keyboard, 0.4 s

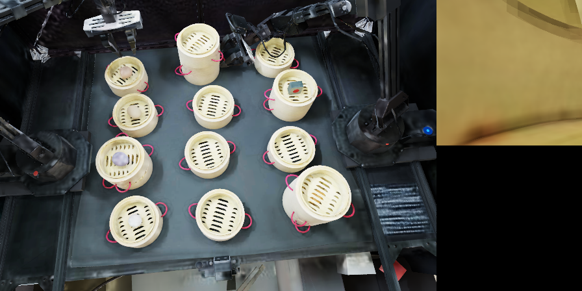R -5 748 618, -84 50 -22, 26 1 -97, 41. L -284 635 554, 7 99 -9, -99 6 -16, 32. Camera 778, -2 93 37, 100 2 0

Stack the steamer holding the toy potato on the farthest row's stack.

R> x41 L> a63 f45 s13 i4 q1 l1
